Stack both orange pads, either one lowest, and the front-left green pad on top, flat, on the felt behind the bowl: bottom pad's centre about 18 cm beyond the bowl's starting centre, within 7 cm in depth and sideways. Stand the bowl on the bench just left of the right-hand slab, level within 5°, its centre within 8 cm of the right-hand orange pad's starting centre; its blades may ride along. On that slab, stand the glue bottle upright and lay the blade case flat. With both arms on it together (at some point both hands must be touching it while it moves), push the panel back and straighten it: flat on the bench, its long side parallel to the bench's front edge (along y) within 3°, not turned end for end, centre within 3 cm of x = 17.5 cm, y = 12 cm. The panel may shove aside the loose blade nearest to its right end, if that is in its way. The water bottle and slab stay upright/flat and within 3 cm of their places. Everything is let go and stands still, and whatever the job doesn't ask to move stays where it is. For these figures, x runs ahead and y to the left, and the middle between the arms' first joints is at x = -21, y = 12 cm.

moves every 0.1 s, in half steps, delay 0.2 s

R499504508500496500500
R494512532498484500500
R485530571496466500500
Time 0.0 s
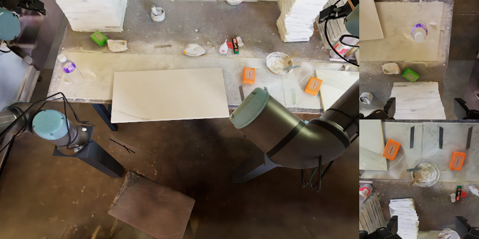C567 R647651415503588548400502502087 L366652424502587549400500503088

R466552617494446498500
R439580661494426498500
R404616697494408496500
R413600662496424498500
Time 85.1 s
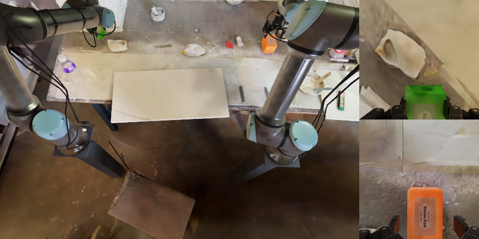C567 R637741482500600500400500503083 L396733482488599512425499433054

L699484506492596499490
L718482497494604498490
L734480488494612498490
L747478475494618496490
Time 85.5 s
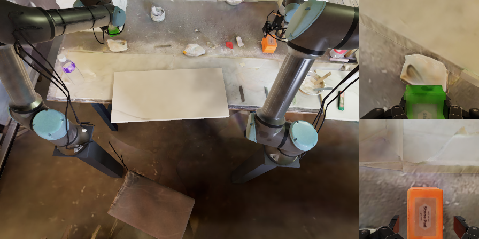C567 R637741482500600500400500503083 L418731483493599512407498465054

L758476462494624496490
L698482466496596498490
L701482454498598498490
L706482441498600498490
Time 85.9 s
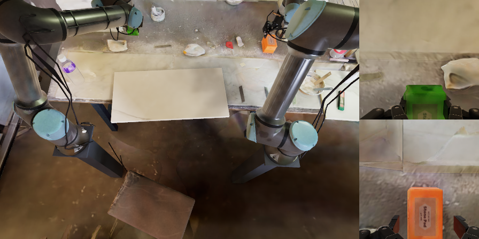C567 R637741482500600500400500503083 L450728480501599512402499517054

L725478426498610498490
L740476411500618496490
L687482427500592496490
L685482417500592496490
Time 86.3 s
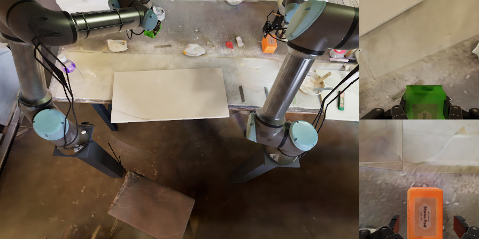C567 R637741482500600500400500503083 L472725474506599510415500553054

L680482409500592496490
L687482397502598496490
L689482387502600496490
L680482383504598496490
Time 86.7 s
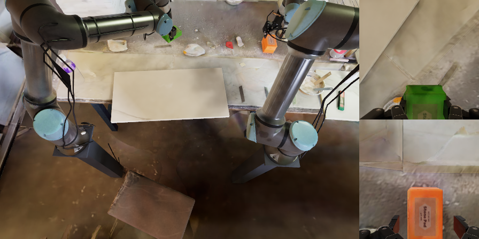C567 R637741482500600500400500503083 L495723464511599507442501581054

L664484384504590496490
L645486392502582496490
L622488405502570496490
L595490421502556496490
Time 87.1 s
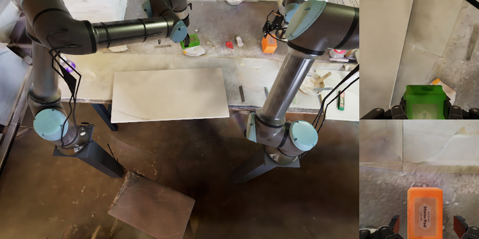C567 R637741482500600500400500503083 L517720450515599503478500598054

L568494441502540496490
L541498461500524498490
L525500478500514498490
L513502489500508500490
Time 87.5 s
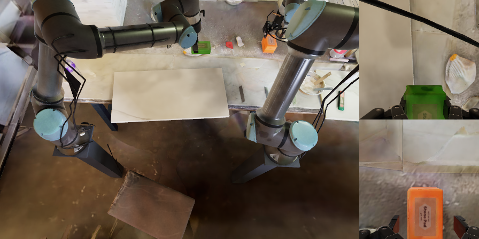C567 R637741482500600500400500503083 L527719441517599500500500600054

L506504494
L502504496
L500504498
L500504498
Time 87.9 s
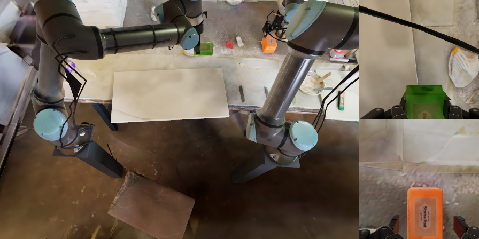C567 R637741482500600500400500503083 L529718440517598500503500600054

hold
hold
hold
hold
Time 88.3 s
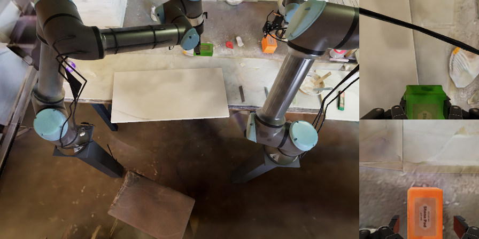C567 R637741482500600500400500503083 L529719440517599500504500600054

R494498498500498500500
R476492496500490504500
R445486490503476510500
R408476480505460516500
R374468469510444523500
R341458457514430529500
R314448445518416535500
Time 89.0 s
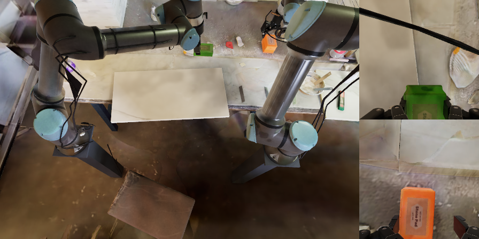C567 R628738480494600502401494489083 L529719440517599500504500600054

R291438432523406539500
R276430419529398540500
R269424406533394542500
R320440422526418532500
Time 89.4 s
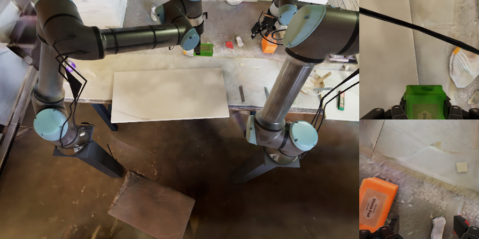C567 R608732475479598505411483457083 L529719440517599500504500600054

R322438414530416534500
R323434404534416534500
R314428391539412537500
R313424383543410539500
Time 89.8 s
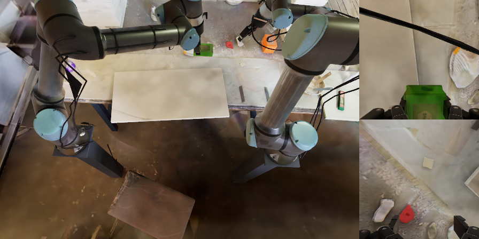C567 R585724465463593506436479426083 L529719440517599500504500600054

R323424380545414539500
R342428385543420535500
R364436395538432531500
R392446411532444526500
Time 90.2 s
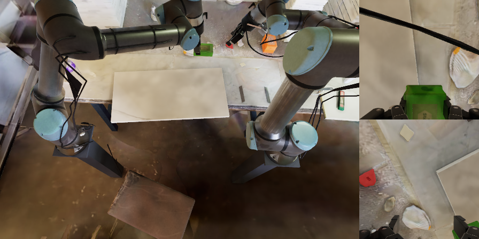C567 R561714449445583505475489404083 L529719440517599500504500600054

R421462433523460520500
R449476455515474513500
R470488472509486507500
R485494485504492504500
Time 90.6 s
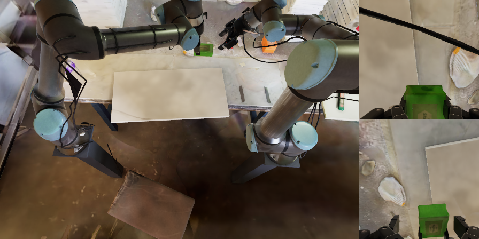C567 R550709441437578503493498400083 L529719440517599500504500600054

R491498491
R496500494
R498500496
hold
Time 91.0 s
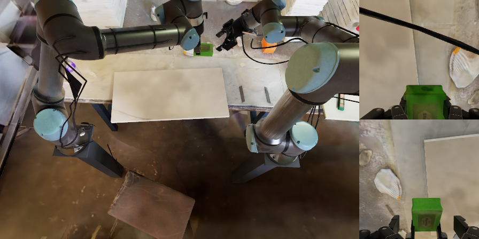C567 R549708440436577502496500400083 L529719440517599500504500600054

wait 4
R492510501
R484518499
R476526500
R472534500500498500500
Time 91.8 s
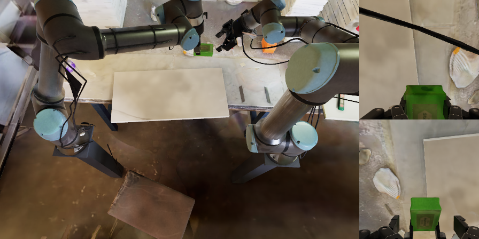C567 R548708439436577502497500400083 L529719440517599500504500600054

R470536500
R470538500
R468540500
R472538500
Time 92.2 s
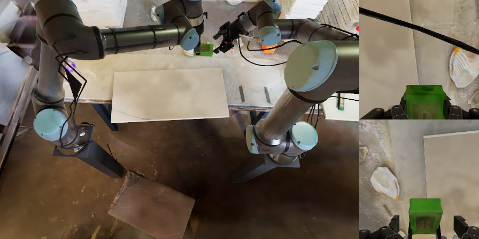C567 R545712439436577501498500400083 L529719440517599500504500600054

R474534502
R478528502
R482524501
R488516501500500500460
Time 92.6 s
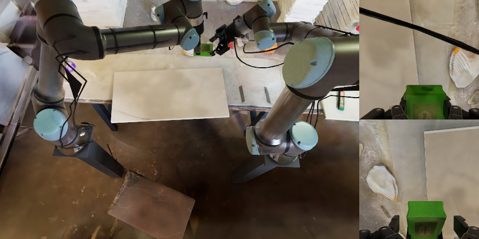C567 R541716439436577501498500400083 L529719440517599500504500600054

R494512502500500500460
R496508502500500500460
R498504502
R500504502500500500460
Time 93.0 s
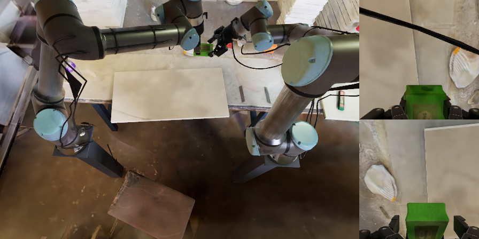C567 R540718439436577501498500400068 L529719440517599500504500600054

R500502500500500500460
R500502500500500500460
R500502500500500500460
R500502500500500500460
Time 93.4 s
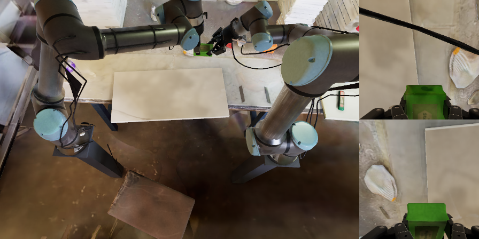C567 R540718439436577501498500400054 L529719440517599500504500600054

hold
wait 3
L502500500500500500535
L502500500500500500535
L502500500500500500535
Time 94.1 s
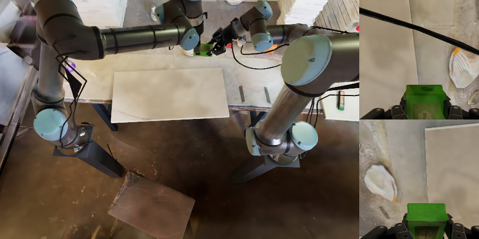C567 R540718439436577501498500400054 L529719440517599500504500600054

L502500500500500500535
L500502500500500500526
L498502500500500500511
hold
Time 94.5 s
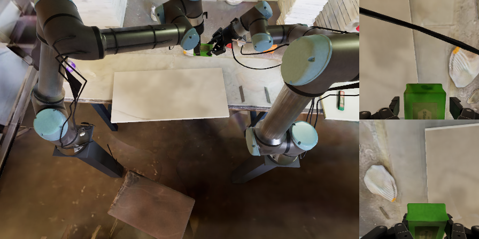C567 R540718439436577501498500400054 L529719440517598500504500600088

hold
hold
hold
hold
hold
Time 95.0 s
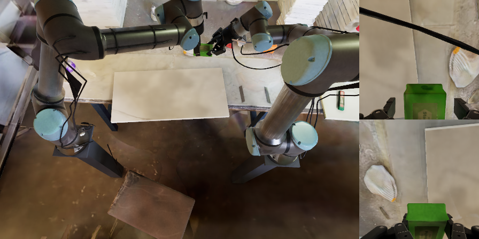C567 R540718439436577501498500400054 L529719440517599500504500600088

hold
R510496499 L498490500
R516494499 L498482500
R524494500 L496474500
R526492500 L496470500
R526494500 L496468500
R524494500 L496470500
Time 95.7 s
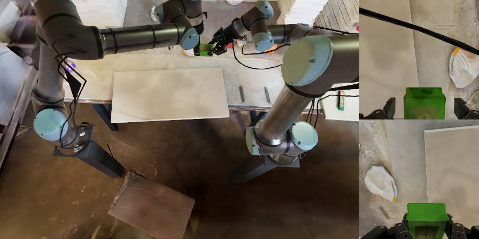C567 R541717439436577501498500400054 L528717440517599500504500600088

R524494500 L498472500
R522494500 L498476500
R520494501 L498478500
R518494501 L498480500
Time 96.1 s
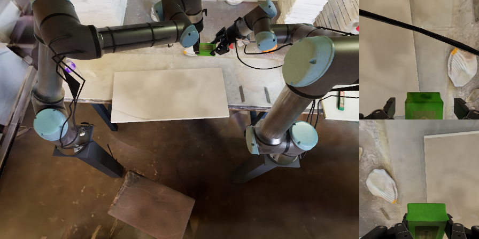C567 R545717439436577501498500400054 L528714440517599500504500600088

R516496501 L498480500
R514496501 L498482500
R512496501 L498482500
R510496501 L500484500
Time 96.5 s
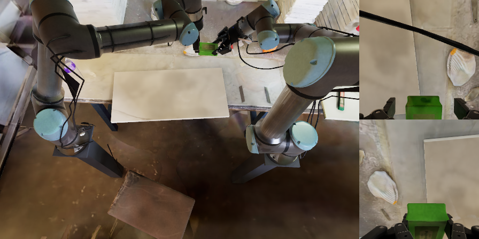C567 R546716439436577501498500400054 L528712440517599500504500600088

R510496501 L500486500
R510498501 L500486500
R510498501 L500488500
R508498501 L500488500
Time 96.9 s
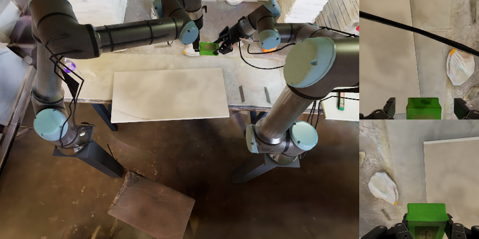C567 R548716439436577501498500400054 L527711440517599500504500600088

R508498501 L500488500
R508498501 L500488500
R508498499 L500488500
R508498499 L500488500
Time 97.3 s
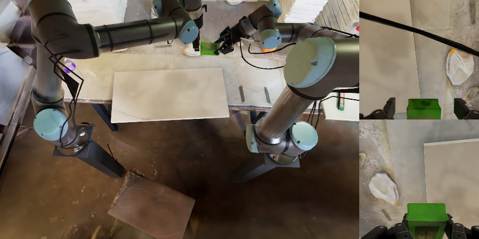C567 R549716439436577501498500400054 L527710440517599500504500600088

R508496499 L498488500
R508496501 L498488500
R508498501 L500490502
R506498502 L500490502
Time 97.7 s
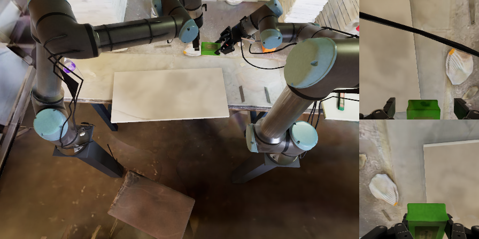C567 R549715439436577501498500400054 L527709440517599500504500600088

R504498502 L500492500
L500494500
L500496500
hold
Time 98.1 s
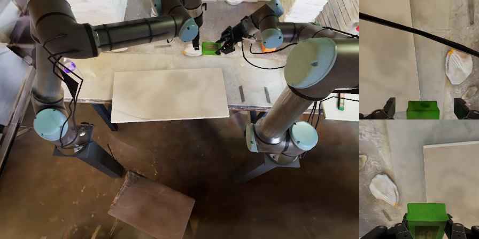C567 R550715439436577501498500400054 L527708440517599500504500600088

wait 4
R504504504500504498490
R517510517500510496490
R539522535497522492490
R564538556495536488490
R592552578495550486490
R621562596493566484490
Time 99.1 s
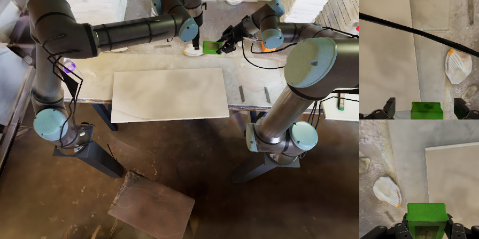C567 R553716441437578505493500400054 L527708440517598500504500600088

R648568608493580482490
R673570616495592482490
R693570619497602484490
R711566616499610488490
